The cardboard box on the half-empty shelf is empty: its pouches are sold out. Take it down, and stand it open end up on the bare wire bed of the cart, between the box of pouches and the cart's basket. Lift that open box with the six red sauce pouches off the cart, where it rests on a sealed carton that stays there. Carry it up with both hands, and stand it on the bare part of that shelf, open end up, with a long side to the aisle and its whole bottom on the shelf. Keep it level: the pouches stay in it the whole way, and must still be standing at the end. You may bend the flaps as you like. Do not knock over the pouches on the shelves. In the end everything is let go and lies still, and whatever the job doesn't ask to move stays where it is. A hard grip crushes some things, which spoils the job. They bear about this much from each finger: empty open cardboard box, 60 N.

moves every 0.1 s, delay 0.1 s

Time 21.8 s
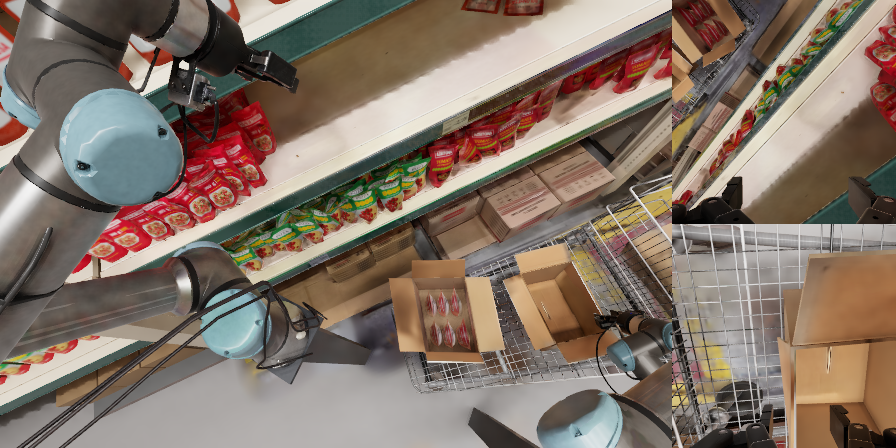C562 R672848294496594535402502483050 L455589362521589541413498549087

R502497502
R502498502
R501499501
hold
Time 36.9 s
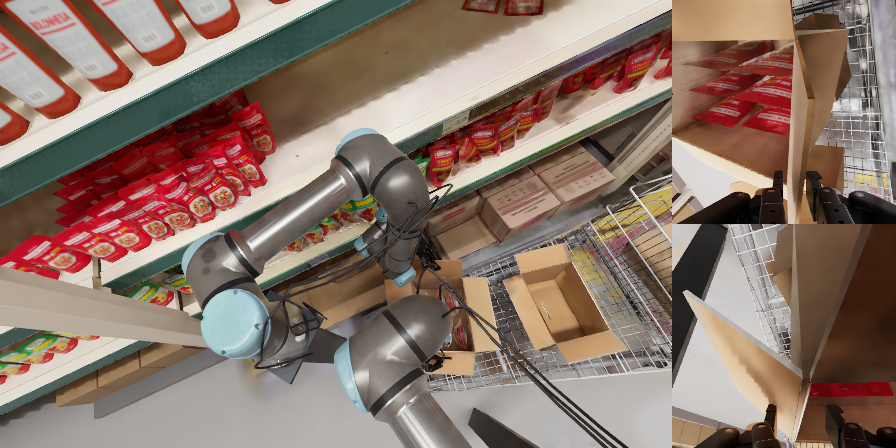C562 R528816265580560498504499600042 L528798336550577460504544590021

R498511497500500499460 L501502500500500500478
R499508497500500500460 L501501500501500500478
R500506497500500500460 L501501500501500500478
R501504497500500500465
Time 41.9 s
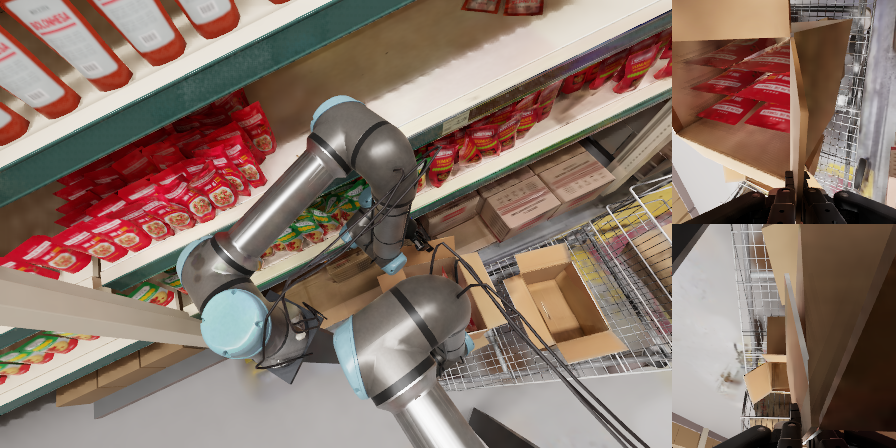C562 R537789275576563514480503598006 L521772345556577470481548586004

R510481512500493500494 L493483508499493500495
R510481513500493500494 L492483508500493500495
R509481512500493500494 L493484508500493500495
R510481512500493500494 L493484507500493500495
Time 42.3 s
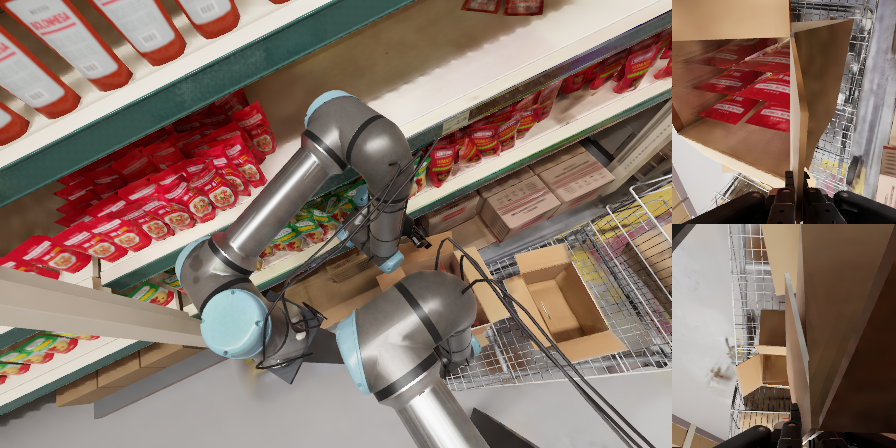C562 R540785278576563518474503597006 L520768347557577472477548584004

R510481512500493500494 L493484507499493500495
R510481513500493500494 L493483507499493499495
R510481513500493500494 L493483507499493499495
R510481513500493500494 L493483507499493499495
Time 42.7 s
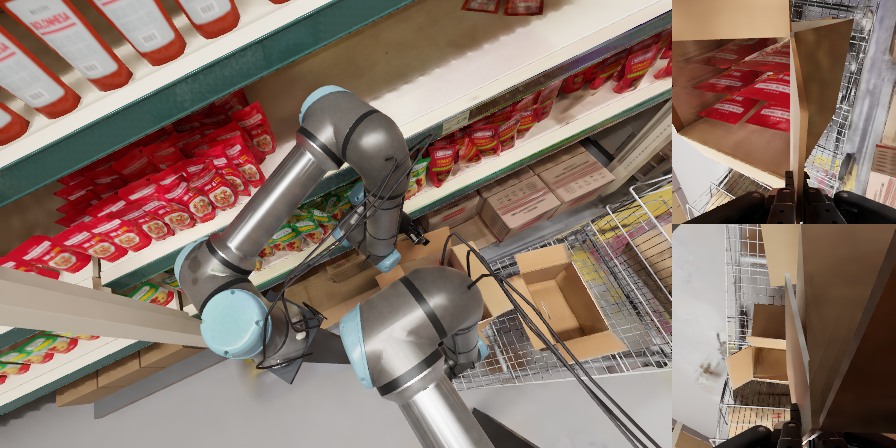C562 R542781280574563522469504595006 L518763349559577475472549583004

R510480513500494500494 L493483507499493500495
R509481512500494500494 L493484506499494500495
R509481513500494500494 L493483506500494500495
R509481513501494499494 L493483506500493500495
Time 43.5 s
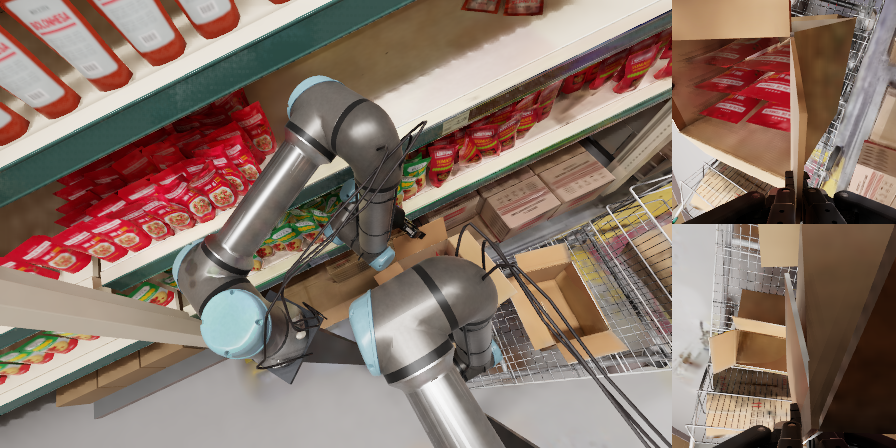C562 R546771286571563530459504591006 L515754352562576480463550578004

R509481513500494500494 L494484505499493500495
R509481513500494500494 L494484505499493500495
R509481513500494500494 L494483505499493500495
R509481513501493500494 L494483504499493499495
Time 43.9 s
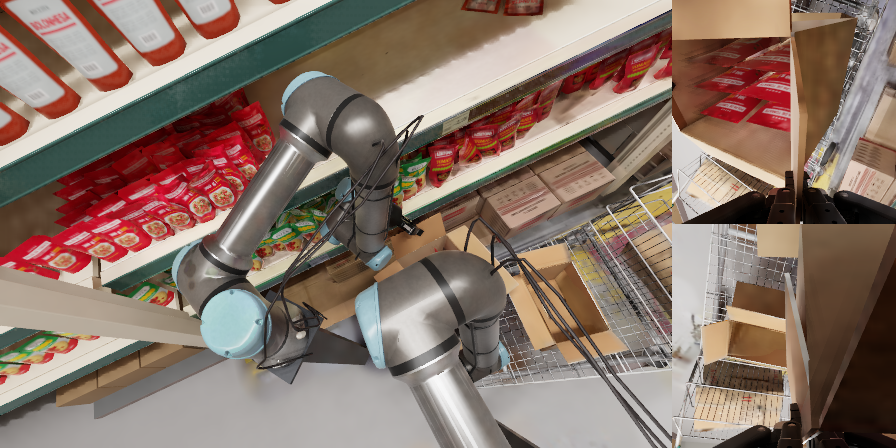C562 R548767289570563533454504589006 L514750353563576483459551576004

R509481513501493500494 L494483504499493499495
R509480513501493500494 L494483504499493499495
R509480514501493500494 L494482504499493499495
R509481513500494500494 L494483504499494499495
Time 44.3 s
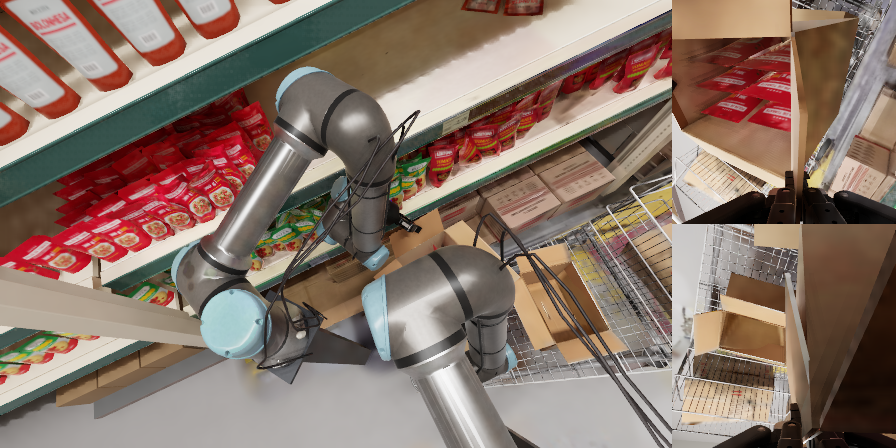C562 R551762292567563538448504585006 L512745354564575487454552572004

R509481513500494500494 L494483504499494499495
R509481513500494500494 L494483504499494499495
R509481514501494500494 L494483503499494499495
R509481514501493500494 L494483503499493499495
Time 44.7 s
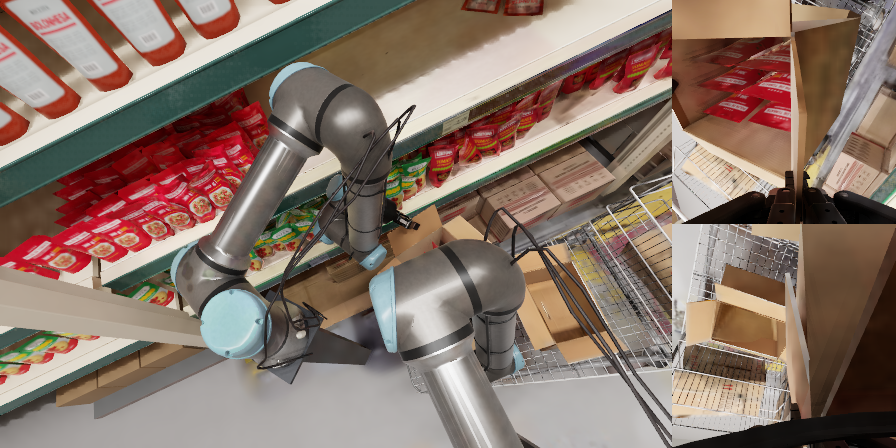C562 R553757295565564541443504582006 L511740355566575489451553569004

R509481514501493500494 L495483503499493499495
R509480514501493500494 L495483503499493499495
R509481513501494500494 L495484503499493499495
R509481513501494500494 L495483503498493499495
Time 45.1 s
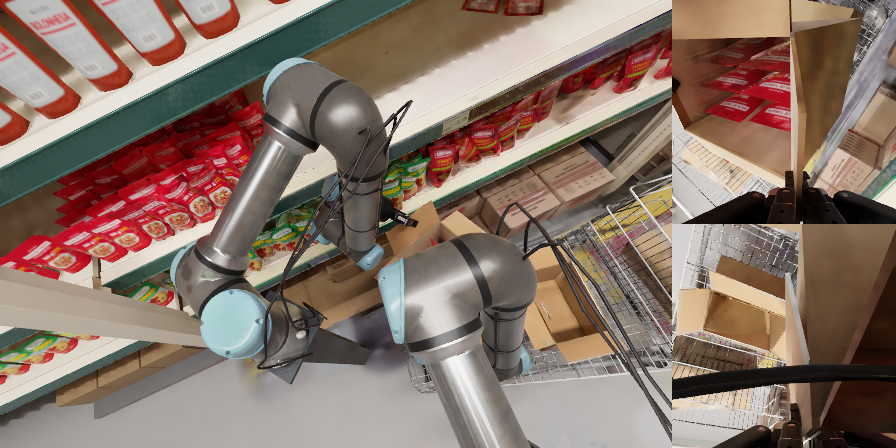C562 R555753298563564545439504579006 L510736355567574493447554566004

R509481513501494500494 L495483502498493499495
R509480514500494500494 L495483502498493499495
R509480514500494500494 L495483502498493499495
R509480514500493500494 L495483502499493499495
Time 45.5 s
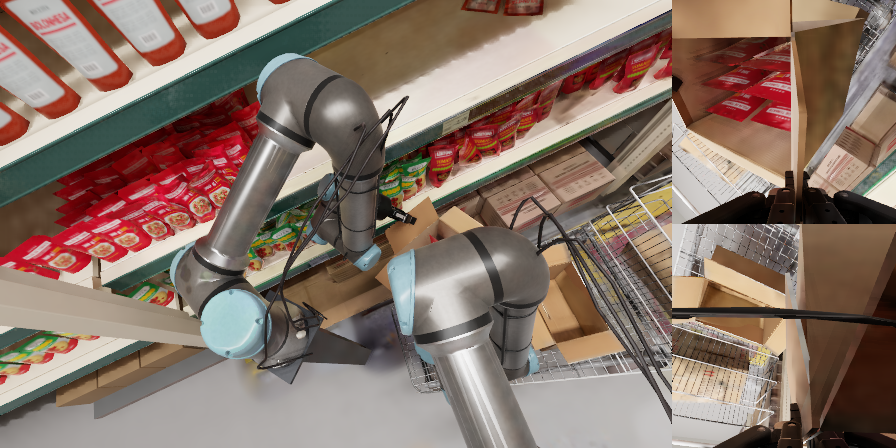C562 R557748301560564548435504576006 L509732356567574495444555562004

R509480514501493500494 L495483502499494499495
R508481514501494500494 L496483502499494499495
R508481513501494500494 L496483501499494498495
R508480514501494500494 L496483501498494498495
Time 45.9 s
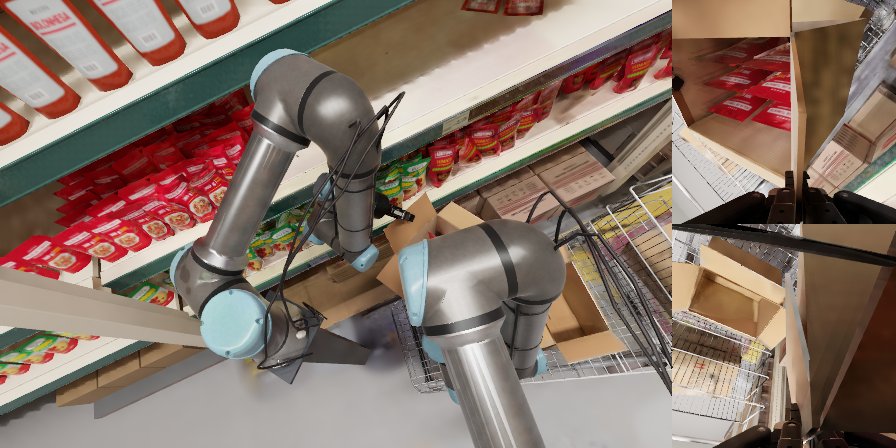C562 R559744304557564552431504572006 L508727356568573498441556558004

R508480514501494500494 L496483501498493498495
R508480514501493500494 L496483501498493498495
R508480514501493500494 L496483501498493498495
R508479514501493500494 L496483501498493498495
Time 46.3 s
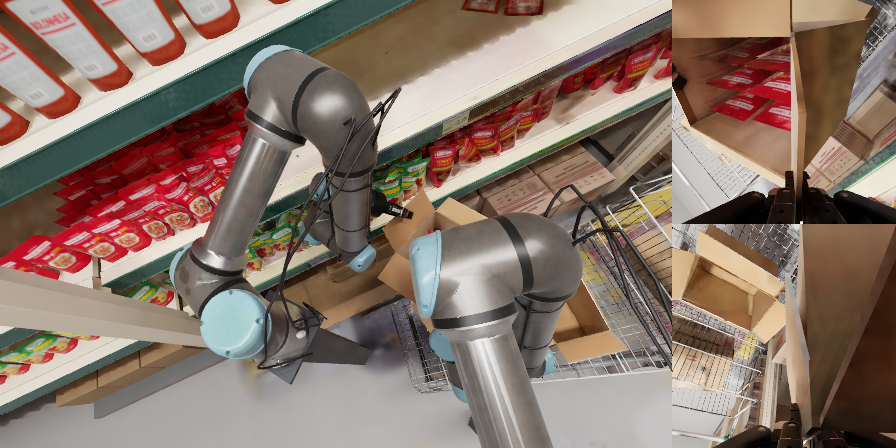C562 R561739307554564555427504568006 L506723357569572501439558554004

R508480514501494500494 L496483501499494498495
R508480514501494500494 L497483500499494498495
R508480514501494500494 L497483500499494498495
R508480514500494500494 L497483500498494498495
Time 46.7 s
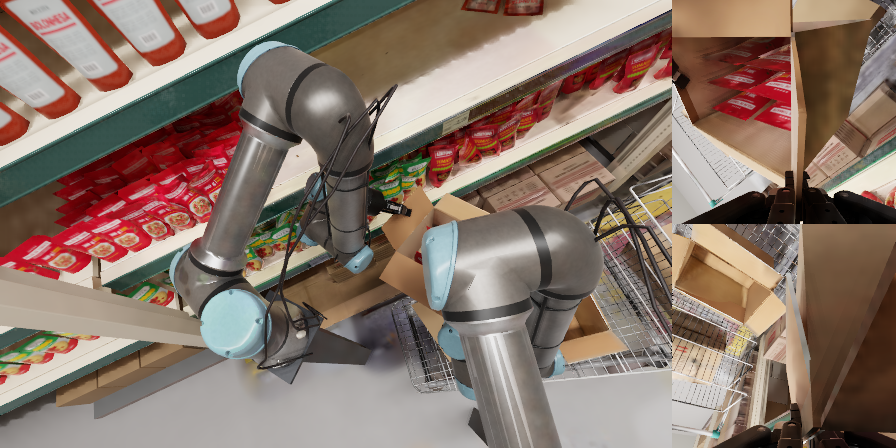C562 R563735310551564557424504564006 L506719357570571503437559550004

R508480514500494500494 L497483500498493498495
R508480514500494500494 L497483500498493498495
R508479515501494500494 L497482499498493498495
R508480514501494500494 L497483499498494498495
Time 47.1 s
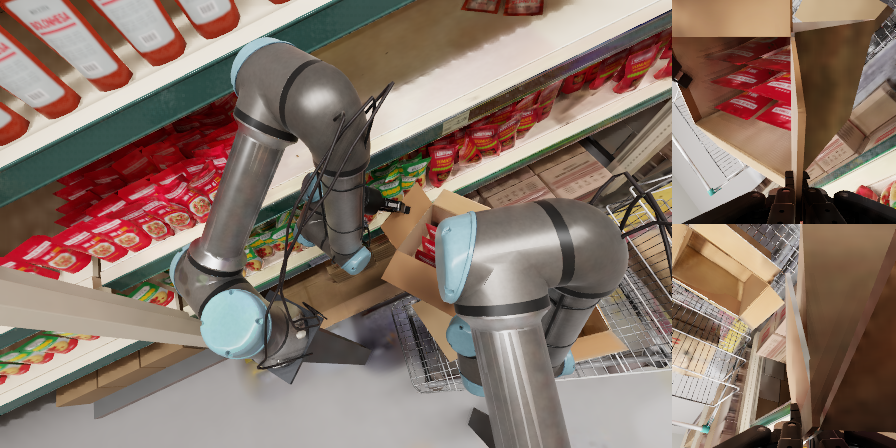C562 R565730313548564559420504560006 L505714357571570506435561546004

R508480514501494500494 L498483499499494498495
R508480514501494500494 L498483499499494497495
R508480515501494500494 L498483499499494497495
R508479515501493500494 L498483499498493497495
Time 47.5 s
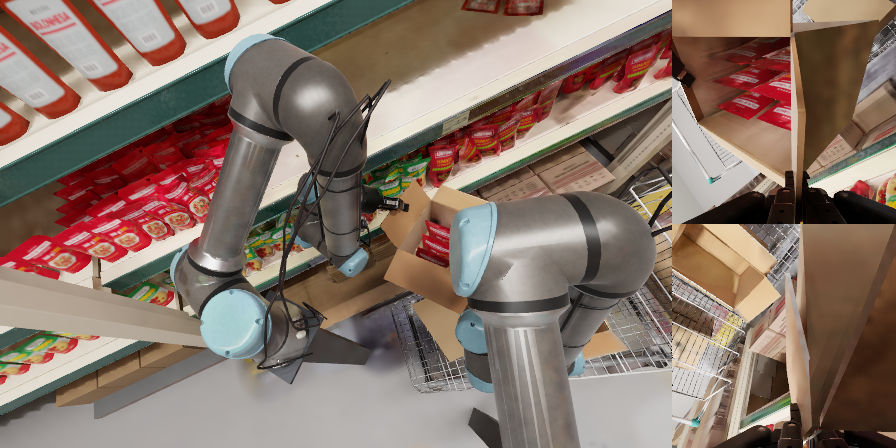C562 R567725316545564562417504555006 L504709357572569510434563541004

R507479515501493500494 L498482499498493497495
R507479515501493500494 L498482499498493497495
R507479515501493500494 L498482499498494497495
R506483512501495500494 L499487499499495498495
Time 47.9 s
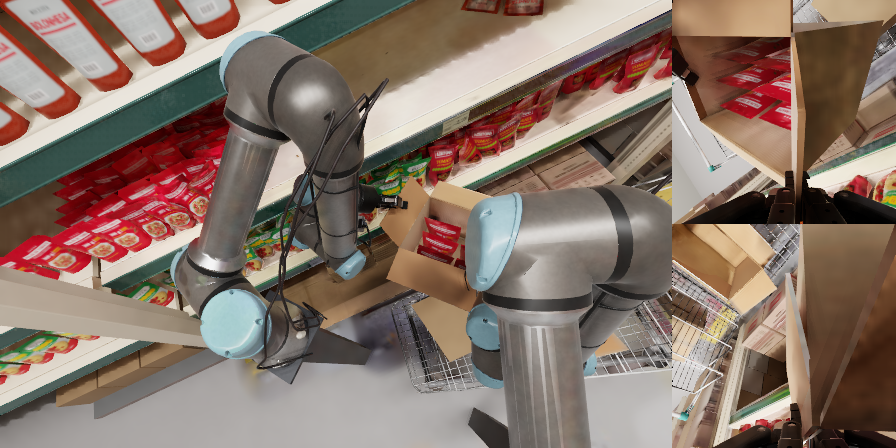C562 R568720319541564565414504550006 L503705357573567513433565536004

R506483512501495500494 L499487499499495498495
R506483512501495500494 L499487499499495498495
R506482514501495500494 L499485499499495497495
R506481515501495500494 L499484499498494497495
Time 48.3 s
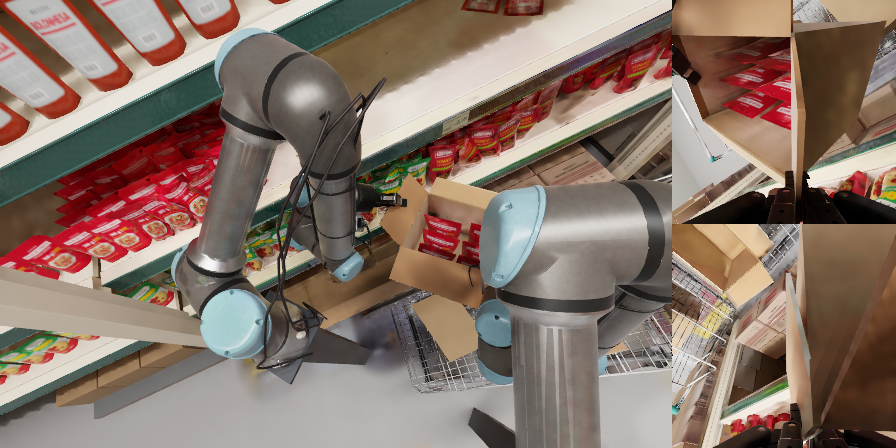C562 R570717321539564566412504547006 L503702356573566515433566533004

R506480515501494500494 L499483499498494497495
R506480515500494500494 L499483499498494497495
R507479515500494500494 L499482499498494497495
R506479516500494500494 L499482499499494497495
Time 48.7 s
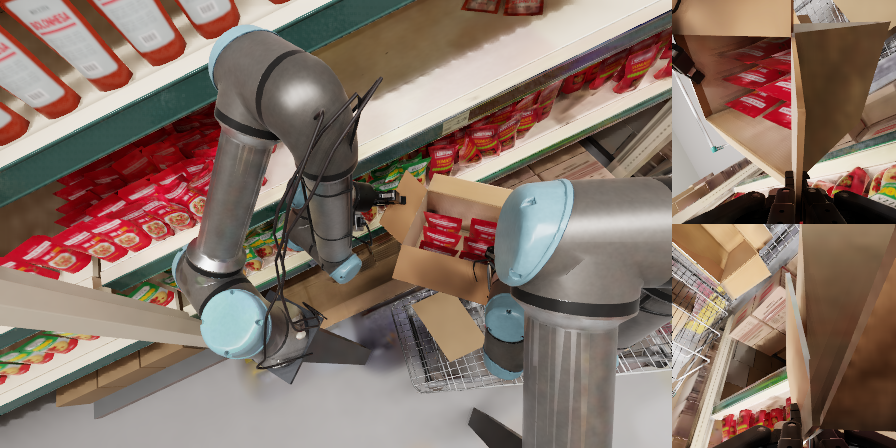C562 R571712325535564568410504543006 L503698356574565518433568528004

R506479516501494500494 L500482500499494496495
R506480516501494500494 L500482500499494496495
R506480516501494500494 L500483500499494496495
R506480516501494500494 L500483499499494496495
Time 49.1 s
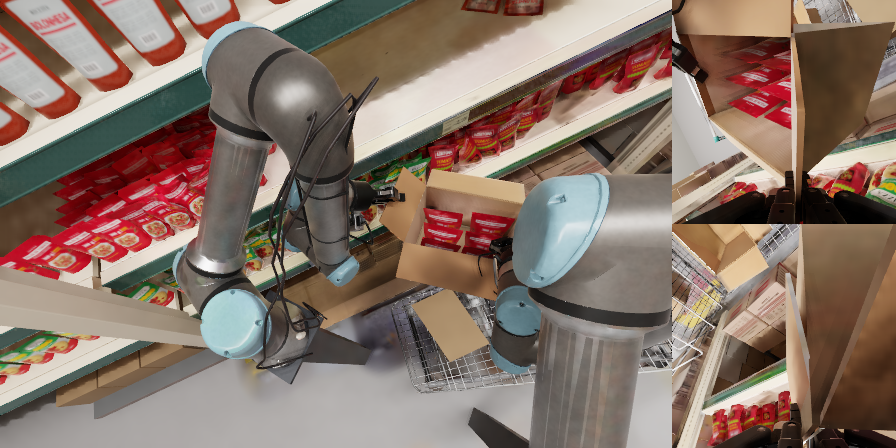C562 R572708328532564570408504538006 L502693356575563521433571524004

R506479516501494500494 L500483499499494496495
R506479516501494500494 L500482499498494497495
R506479516501494500494 L500482499498494497495
R505479516501494500494 L500482500498494496495
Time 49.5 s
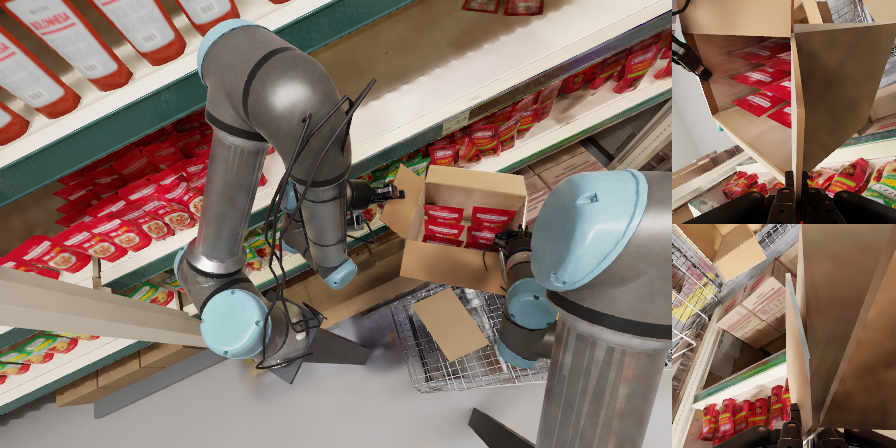C562 R574703332528564572406504533006 L502688356575561525434573519004

R505479516500494500494 L501483500499494496495
R505479517500494500494 L501483500499494496495
R505479517500494500494 L501483500499494496495
R505479517501494500494 L501482500499495496495
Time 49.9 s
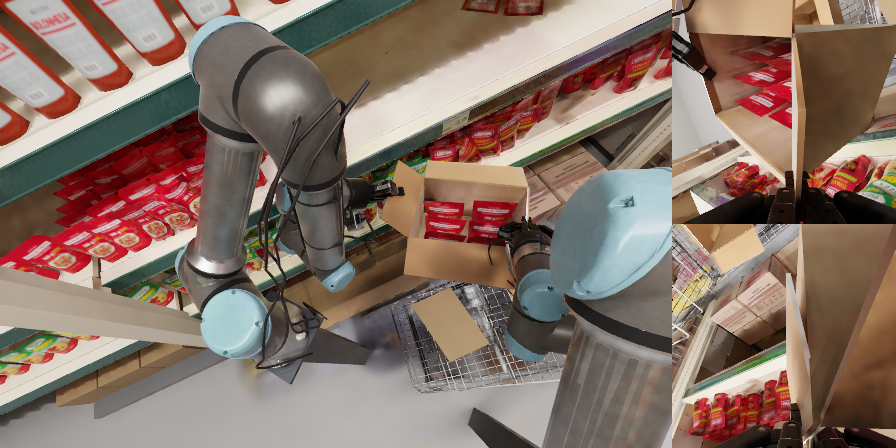C562 R575698335524565572404504528006 L502684356576559528436575515004

R505479517501494500494 L501482500499495496495
R504484514501495500494 L501486500499496497495
R504484514501496500494 L501487500499496497495
R504483514501496500494 L501487500499496497495
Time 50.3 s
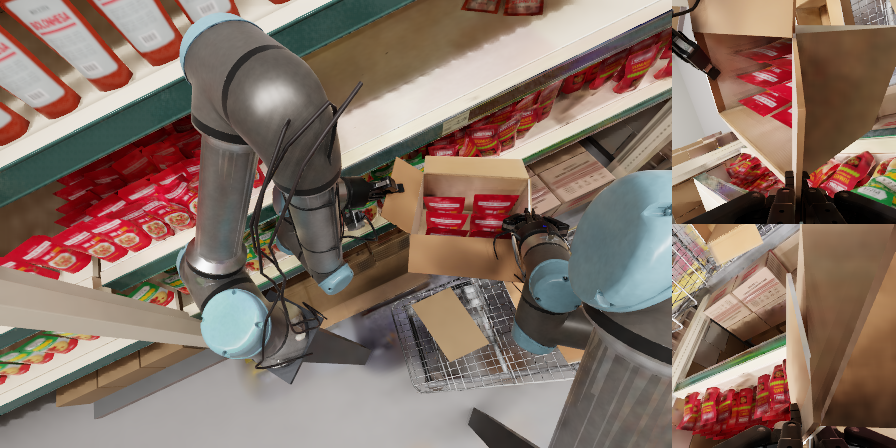C562 R576694338521565573403504524006 L502680356576558530437577512004

R504482516501495500494 L501485500499495496495
R505480517501495500494 L501484500499495496495
R505479517501495500494 L502483500499495496495
R505479518501495500494 L502483501500495496495
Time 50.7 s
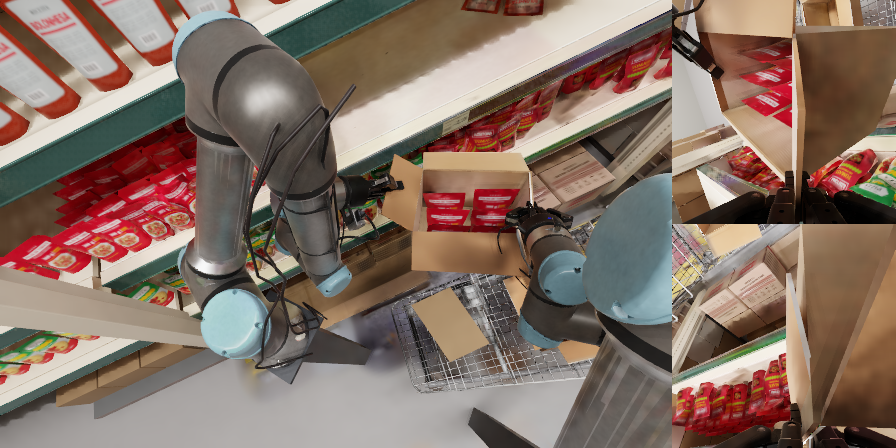C562 R577690341518565574402504521006 L502677356576556533439578509004

R505478518501494500494 L502483501500495496495
R504481515501495500494 L502486501500495496495
R504481515501495500494 L502486501500495496495
R503481516501495500494 L502485501499495496495
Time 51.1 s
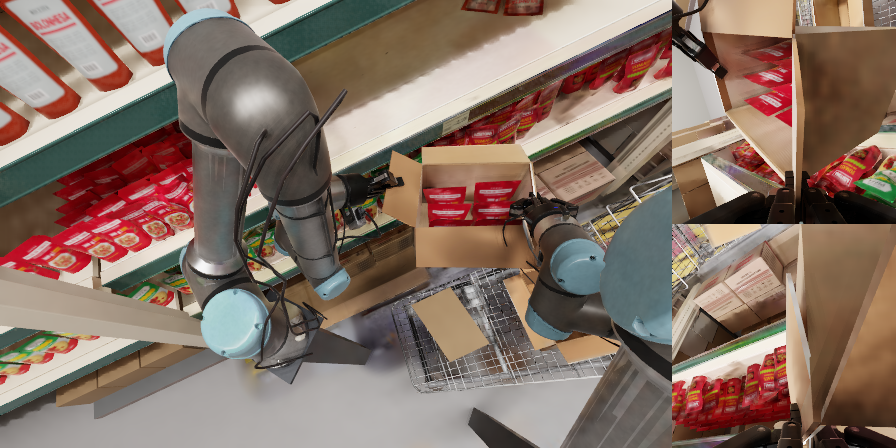C562 R578686344515565575401504516006 L502673356576554536441580506004

R503481517501495500494 L502484502499495496495
R503480518501495500494 L502483502499495496495
R503480518501495500494 L502483502499495496495
R503479518500495500494 L502484502500495496495
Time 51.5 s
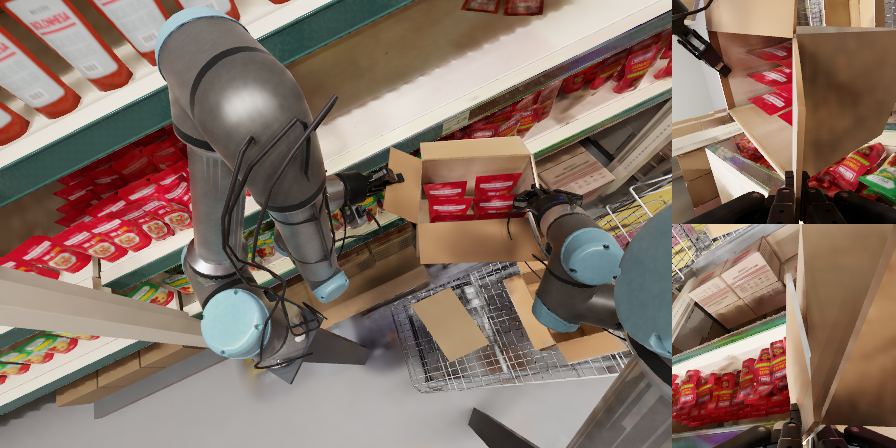C562 R579681348512565576401504512006 L502668357576551539443582502004

R504479518500495500494 L502484502500495496495
R503481516500495500494 L502486501500496496495
R503481517501496500494 L502485502500496496495
R503481517501496500494 L502485502500496496495
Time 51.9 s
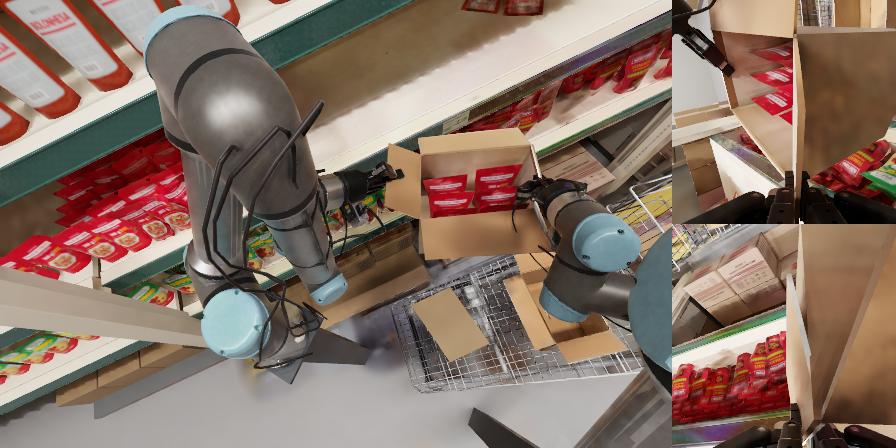C562 R580677352508565576400504508006 L502665357576549542446584500005

R503480518501496500494 L503484503500496496495
R503479519501495500494 L503484503500496495495
R503479519501495500494 L503484503499495495495
R503479519501495500494 L503484503499495495495
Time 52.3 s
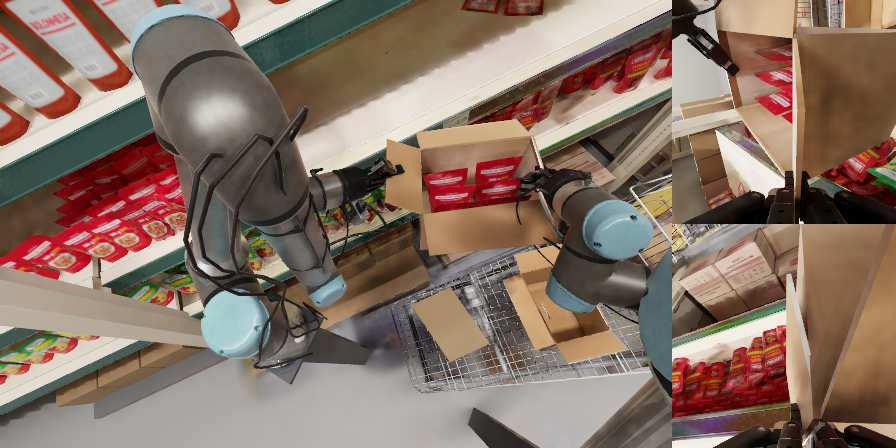C562 R580674355506565576400504505006 L503661358576547545448586498005

R503478519501495500494 L503483503500495495495
R502481517501496500494 L503486503500496496495
R502481517501496500494 L503486504500496496495
R502481517501496500494 L502486504500496496495
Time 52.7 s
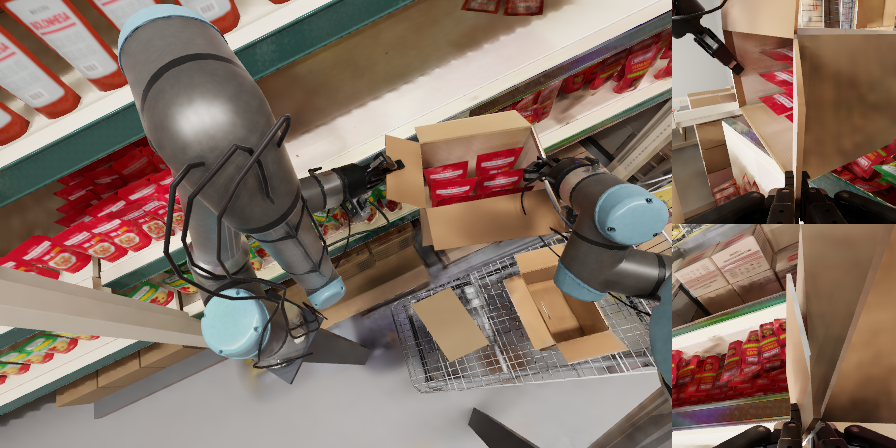C562 R581669358503565576400503501006 L503657359576544548452588496005

R502480518501496500494 L503486505500496496495
R502480519501496500494 L503485505500496496495
R502479519501496500494 L503485505500496496495
R502479520501496500494 L503484506500496496495
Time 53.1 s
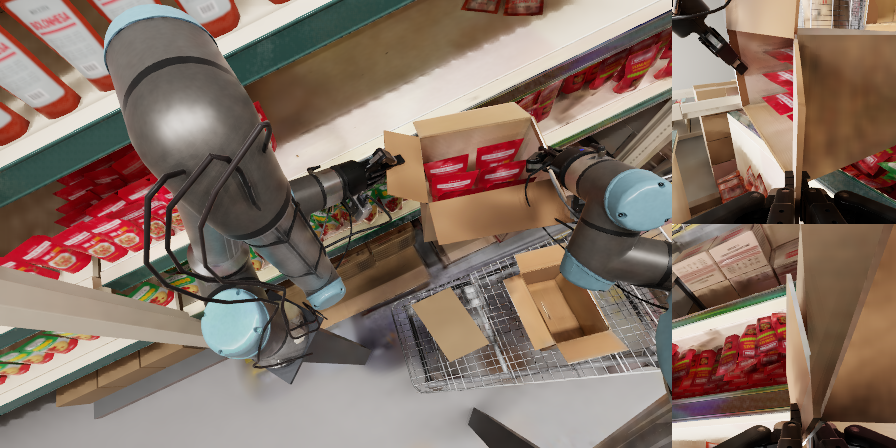C562 R581665363500565576400503498006 L503653360576541551455589494005

R502479520501495500494 L503484506500496496495
R502481518501496500494 L503486505500497496495
R502481518501496500494 L503486505500497496495
R502481518501496499494 L503486506500497496495
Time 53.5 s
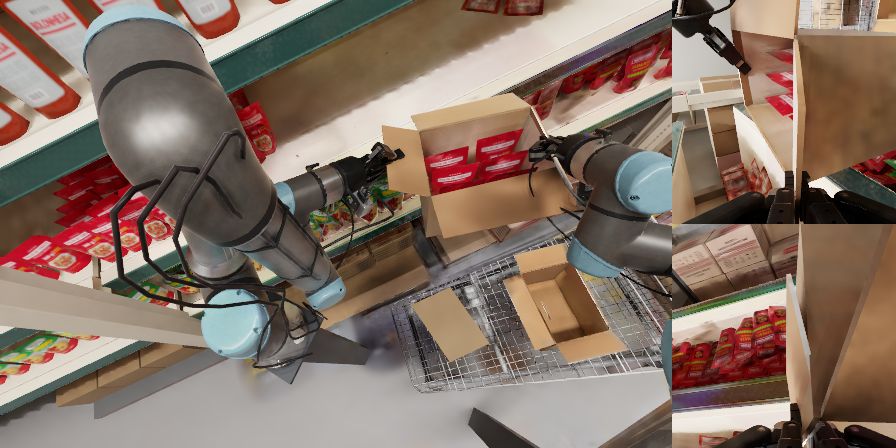C562 R581661367497565576400503494006 L503650361575539553458590493005

R502480519501496499494 L503486507500496496495
R502479519501496499494 L504485507500496496495
R502479520501496500494 L504485508501496496495
R502479520501497500494 L504484508501496496495
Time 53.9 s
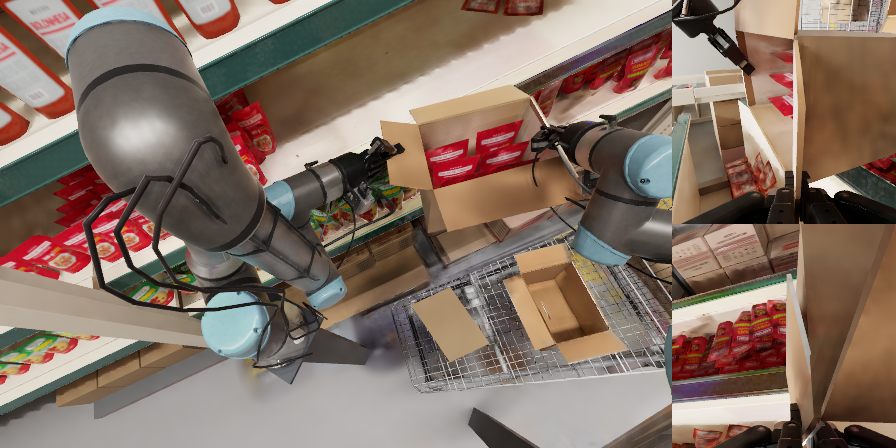C562 R582657370496565576400504491006 L504647362575537555461592491005

R502479520501497500494 L503484508501496495495
R501481518501497500494 L503486507501496496495
R501481518501497500494 L503486507500496496495
R501480519501496500494 L503486507500496496495
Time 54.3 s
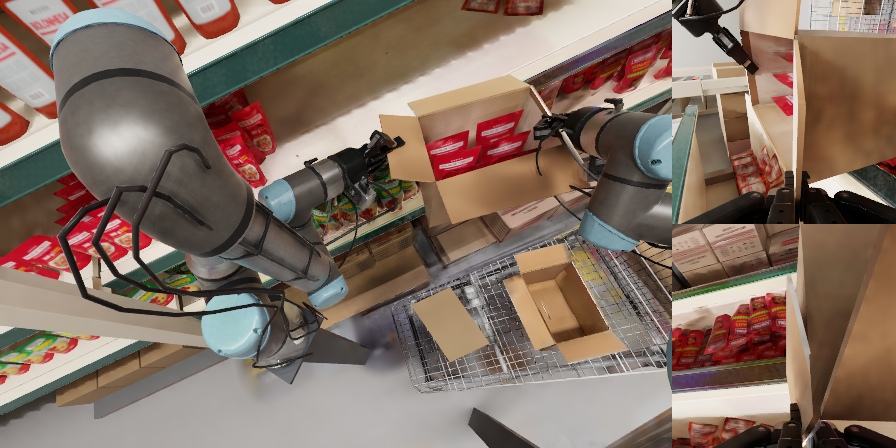C562 R582653374493565576401503488006 L504642364574534558464593491005

R501480519501496500494 L504485508500496496495
R501479520501496500494 L504484508501496495495
R502479520501496500494 L504484508501496495495
R501479520501496500494 L504484508501496495495
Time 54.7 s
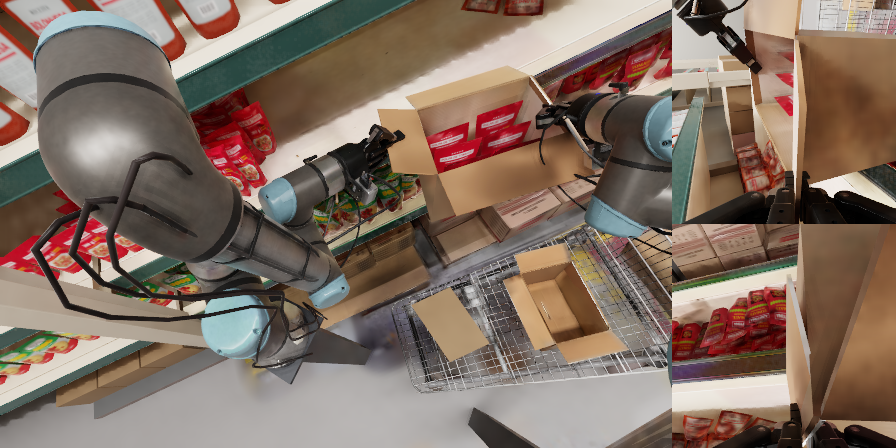C562 R582649378491565576401503485006 L504639366573532560467594490005

R501479520501496500494 L504484508501496495495
R501480519501496500494 L504485508501497496495
R501480519501496500494 L504485508501497496495
R501480519501497500494 L504485508501497496495
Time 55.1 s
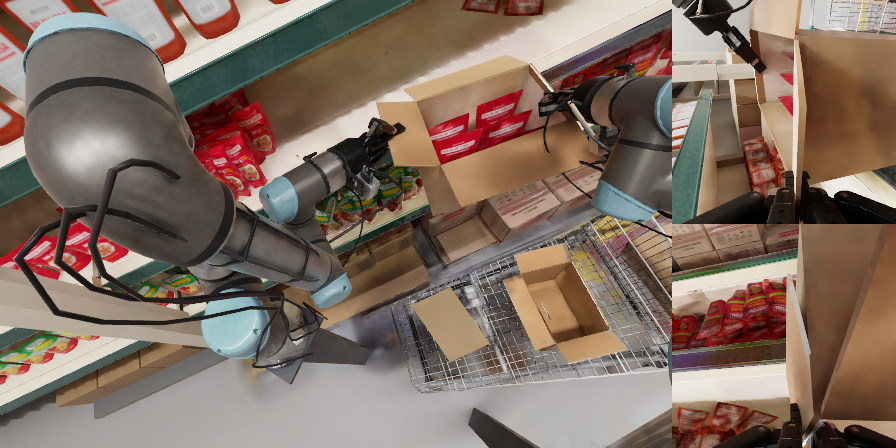C562 R582644383488565575402503482006 L505635368572528563472595490005

R501480520501497500494 L504485508501496496495
R501481520500497500494 L505484508501496496495
R501481520500496500494 L505484508501496496495
R501481520500496500494 L504484508501496496495
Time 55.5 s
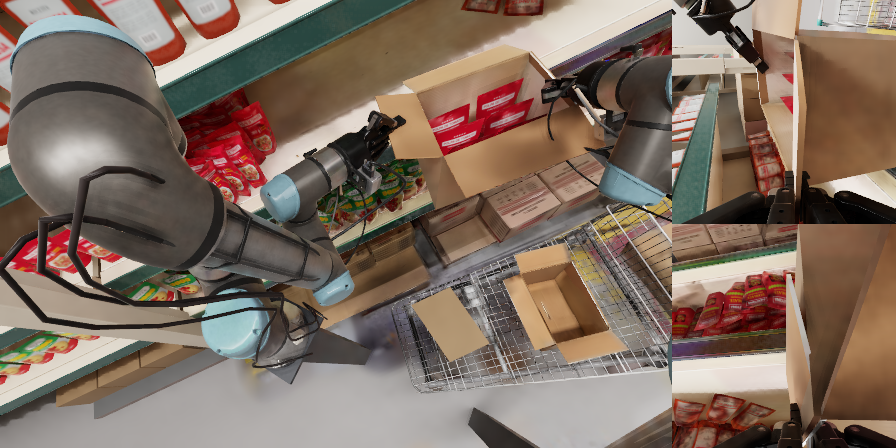C562 R583640387486565575402503479006 L506631369571526566475596489004

R501482520500496500494 L504484508501496495495
R500482519501496500494 L504485508501496495495
R500487515 L504489506500497496495
R500491511 L503492504500498498495
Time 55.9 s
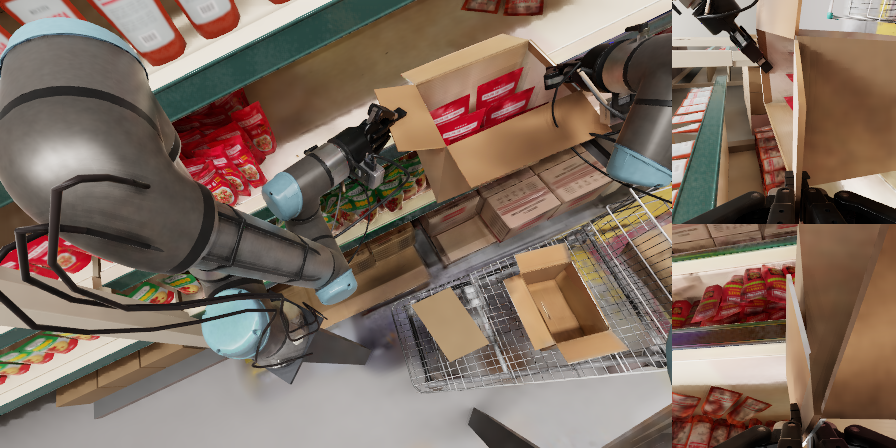C562 R583636391484565575403503476006 L506628371570523568478597489004

R500494507 L503495503
R500497505 L502498501
R500498504 L502499501
R500499503 L502500501
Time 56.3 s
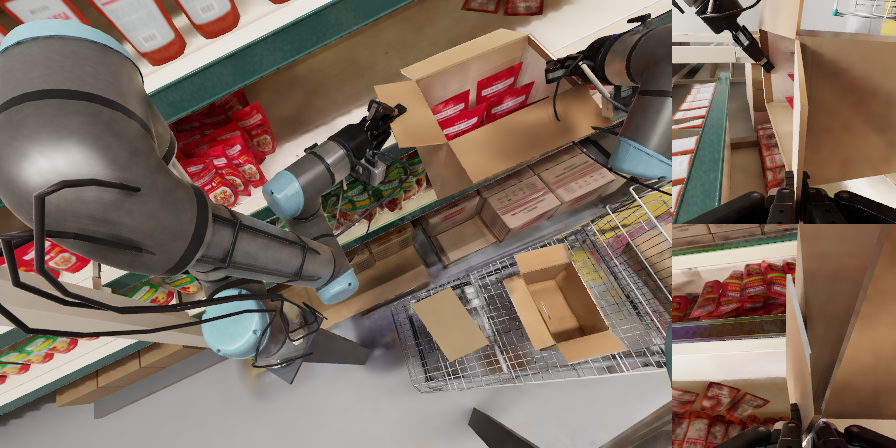C562 R583635392483564575403503476006 L506627371569523568479597489004

R501499502 L502500501
hold
hold
hold
